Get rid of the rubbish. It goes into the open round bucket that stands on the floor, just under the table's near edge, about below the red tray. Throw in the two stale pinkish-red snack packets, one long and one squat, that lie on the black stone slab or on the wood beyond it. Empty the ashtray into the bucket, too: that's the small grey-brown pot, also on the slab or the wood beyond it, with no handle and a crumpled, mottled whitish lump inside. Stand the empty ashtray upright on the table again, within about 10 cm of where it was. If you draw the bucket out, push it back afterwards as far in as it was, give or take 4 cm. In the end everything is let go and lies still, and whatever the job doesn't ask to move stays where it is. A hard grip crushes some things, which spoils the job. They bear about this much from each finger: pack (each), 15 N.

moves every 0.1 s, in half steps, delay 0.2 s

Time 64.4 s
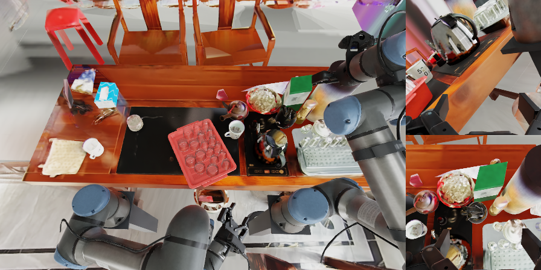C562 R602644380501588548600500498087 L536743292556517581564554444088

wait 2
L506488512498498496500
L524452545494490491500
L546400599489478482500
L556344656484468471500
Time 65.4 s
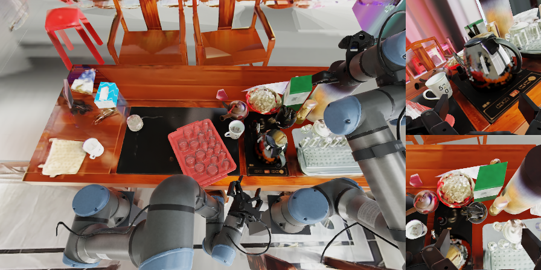C562 R602644380501588548600500498087 L545714321542516589582535455088

L472326676489468467500
L443328667492468467500
L412316669495466464500
L418334651495470466500
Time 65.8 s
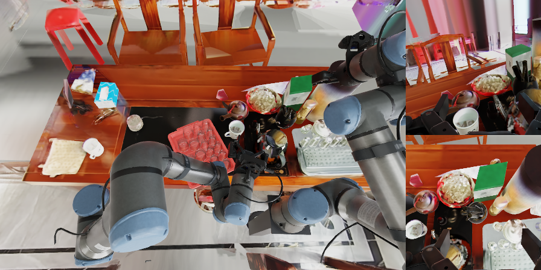C562 R602644380501588548600500498087 L541685349527515595594516470088

L408354621499474472500
L400366605499476474500
L373340620500470470500
L414400568500482480500
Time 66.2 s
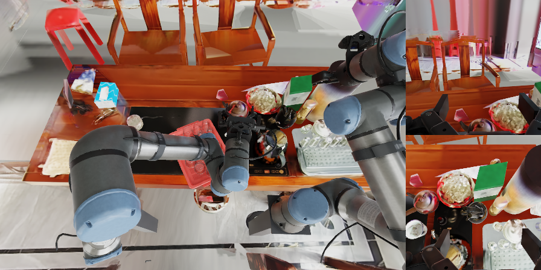C562 R602644380501588548600500498087 L529661372515514598599499485088

L461456529500492490500
L491490506
hold
hold
